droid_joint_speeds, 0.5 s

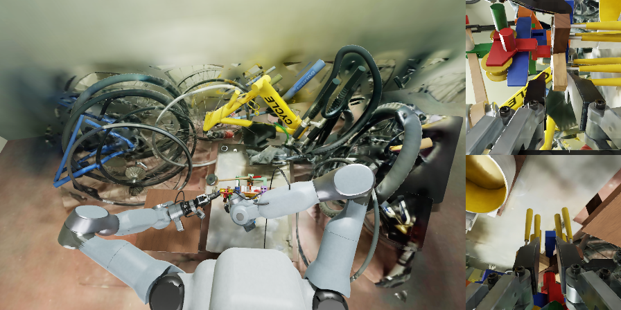R joints -129 -75 96 124 -21 6 -60, 348 68 171, 36 20 -91, -52 85 -2, 16. L joints 143 26 -48 -105 33 -3 -63, 383 125 176, 44 -90 2, 3 0 -100, 19. Camera 79 34 1187, 46 3 -89, 5 -100 -1

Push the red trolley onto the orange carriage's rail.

[0.06, 0.04, 0.06, 0.16, 0.09, -0.09, -0.07, 0.84, -0.18, -0.27, 0.23, 0.09, 0.27, -0.18, -0.13, 0.81]
